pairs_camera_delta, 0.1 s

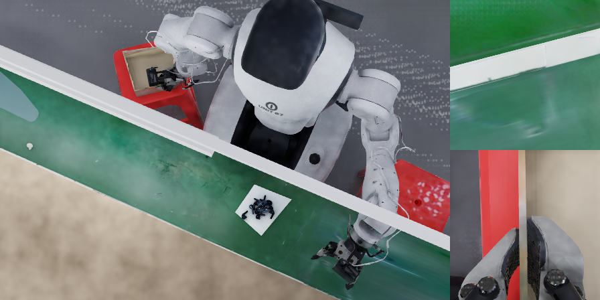R -276 -259 2301, -68 35 65, -23 -94 27, 4. L 315 373 1689, -51 76 41, -79 -60 14, 120. Camera 1905, 0 -24 -97

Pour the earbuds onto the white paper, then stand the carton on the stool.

R: position x=-1 y=+0 z=-1 grip=+40
